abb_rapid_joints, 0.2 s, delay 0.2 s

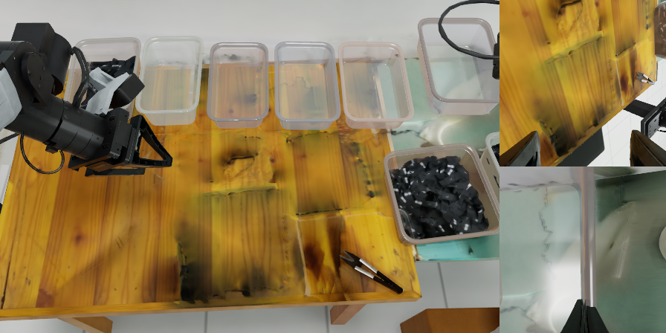R joints -18 119 103 -52 -11 -11, 478 -384 124, 42 7 -91, -5 -99 -9, 2. L joints 0 95 74 -68 40 8, 297 156 151, 1 -65 -76, -15 -76 64, 59. Camera 0 4 707, 46 2 -89, 1 -100 -2
T_ROB_R: MoveAbsJ [-17.8,119.0,103.3,-51.8,-11.0,-11.5], vmax, fine, tool0;
T_ROB_R: g_MoveTo 1.9;
T_ROB_L: MoveAbsJ [0.0,95.1,74.1,-68.0,40.2,7.6], vmax, fine, tool0;
T_ROB_L: g_MoveTo 59.2;

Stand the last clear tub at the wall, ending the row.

T_ROB_R: MoveAbsJ [-18.6,123.4,98.0,-41.1,-13.1,-12.8], vmax, fine, tool0;
T_ROB_R: g_MoveTo 0.0;
T_ROB_L: g_MoveTo 59.6;
